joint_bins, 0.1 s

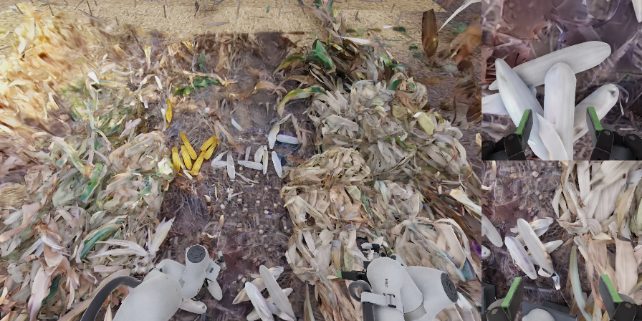R joints -28 -26 -12 -145 23 115 -50, 352 -415 585, 24 38 -90, 10 -93 -36, 91. L joints -17 0 10 -161 11 159 48, 354 192 343, -3 7 -100, -90 -44 0, 70. Camera 146 -10 1547, 61 4 -79, 6 -100 0

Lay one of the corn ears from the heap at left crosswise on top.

128 128 128 128 128 128 128 254 129 137 128 128 126 137 130 199
